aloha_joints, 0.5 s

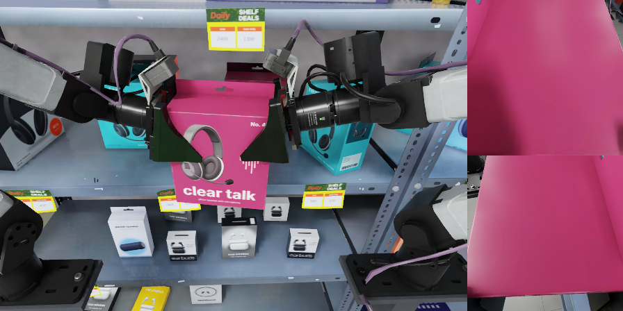R joints 39 52 26 5 -38 -13, 165 -51 177, 19 94 -29, 98 -20 -1, 76. L joints -29 73 30 16 67 25, 179 39 167, -14 -98 -17, -99 14 -2, 76. Camera -256 -4 424, 84 -3 -55, -3 -100 1
[-0.506, 1.272, 0.532, 0.277, 1.167, 0.444, 0.87, 0.674, 0.915, 0.453, 0.090, -0.658, -0.218, 0.87]

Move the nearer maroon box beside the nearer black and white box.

[-0.505, 1.272, 0.532, 0.276, 1.166, 0.445, 0.41, 0.676, 0.912, 0.459, 0.083, -0.659, -0.210, 1.00]
